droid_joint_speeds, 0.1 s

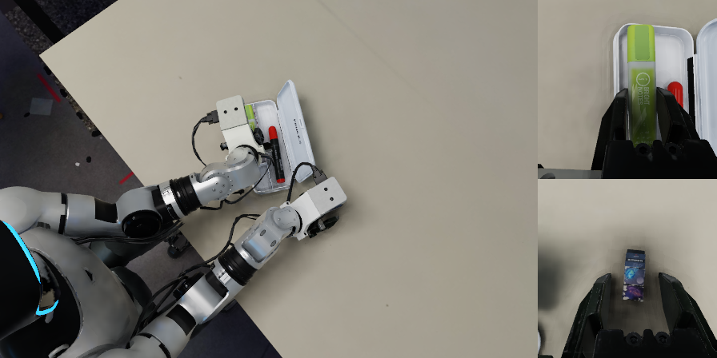R joints -55 4 -14 34 6 52 -24, 440 -123 12, 73 -15 -67, -16 -99 4, 44. L joints -68 -19 28 50 -24 1 74, 408 96 39, 43 50 -75, 88 -43 22, 25. Camera 258 -165 857, 14 19 -97, 79 -62 -1

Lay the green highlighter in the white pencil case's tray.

[0.00, 0.00, 0.00, 0.00, 0.00, 0.00, 0.00, 0.47, 0.01, -0.01, -0.01, -0.04, 0.00, 0.03, 0.01, 1.00]
